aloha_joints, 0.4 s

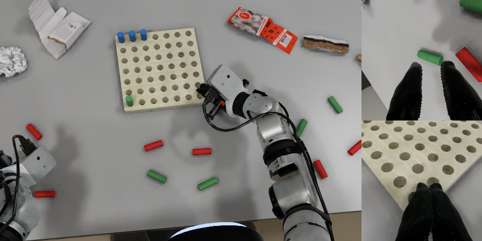R joints -33 -16 13 50 4 7 40, 408 -62 23, 59 64 -49, 74 -67 1, 0. L joints -14 78 -48 -11 -12 46 -5, 281 346 48, 61 28 -74, -65 -36 -67, 18. Camera 7 31 963, 34 -4 -94, -11 -99 0
[-0.251, 1.363, -0.831, -0.183, -0.213, 0.795, -0.080, 0.23, -0.573, -0.277, 0.228, 0.880, 0.071, 0.130, 0.693, 0.00]

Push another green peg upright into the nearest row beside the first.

[-0.166, 1.254, -0.578, -0.125, -0.488, 0.919, 0.076, 0.22, -0.560, -0.275, 0.234, 0.884, 0.066, 0.143, 0.692, 0.00]
